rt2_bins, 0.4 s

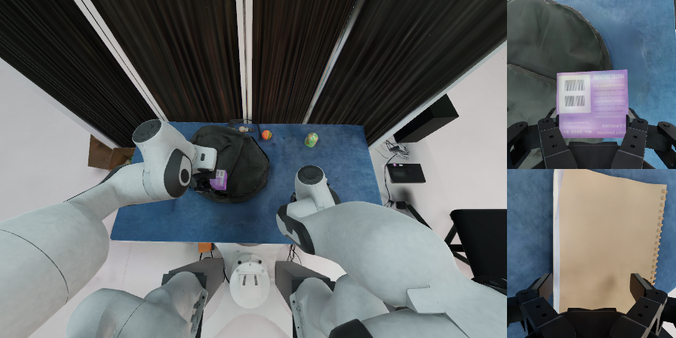R 327 -234 41, -13 -24 -96, -47 -84 28, 85. L 400 151 180, -1 -26 -97, -100 3 0, 58. Camera 187 1 848, 36 0 -93, 4 -100 1

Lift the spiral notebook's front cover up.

0 128 128 118 127 127 126 0 128 128 128 128 128 128 200
